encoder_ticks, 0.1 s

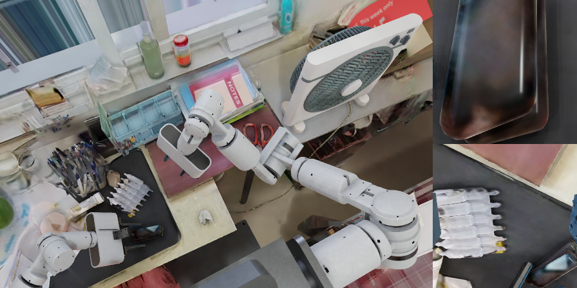R joints -40 105 66 -85 18 120 105, 439 -54 220, 17 21 -96, -89 -38 -24, 58. L joints -111 -66 148 -105 -57 68 46, 333 153 31, -11 -61 -79, -98 18 0, 63. Camera 62 -8 1217, 35 -18 -92, -45 -89 0
1594,3238,2800,1076,2256,3415,3245,58,784,1299,3727,849,1398,2818,2566,63

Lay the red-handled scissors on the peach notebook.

1591,3235,2797,1073,2255,3413,3243,58,772,1303,3727,827,1393,2833,2545,94
